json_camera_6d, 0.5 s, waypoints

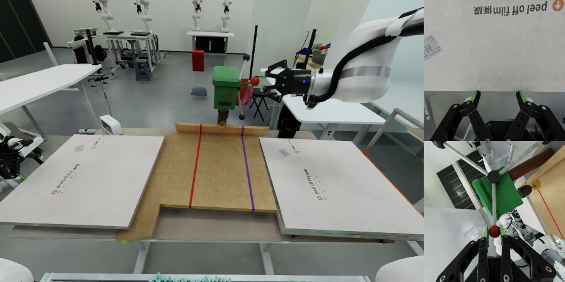R 154 -206 619, -93 -14 35, -4 97 26, 33. L -694 125 704, 21 77 60, -3 62 -79, 82. Camera 576, 3 -79 -62
{"right": {"position": [0.154, -0.206, 0.619], "rotation": [0.368, -0.224, 0.902, -0.045, 0.965, 0.258], "gripper": 0.033}, "left": {"position": [-0.694, 0.125, 0.704], "rotation": [0.976, -0.148, -0.159, -0.034, 0.618, -0.786], "gripper": 0.082}}

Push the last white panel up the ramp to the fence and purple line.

{"right": {"position": [0.154, -0.206, 0.619], "rotation": [0.376, -0.219, 0.900, -0.045, 0.966, 0.254], "gripper": 0.000}, "left": {"position": [-0.653, 0.124, 0.704], "rotation": [0.973, -0.161, -0.165, -0.032, 0.616, -0.787], "gripper": 0.082}}
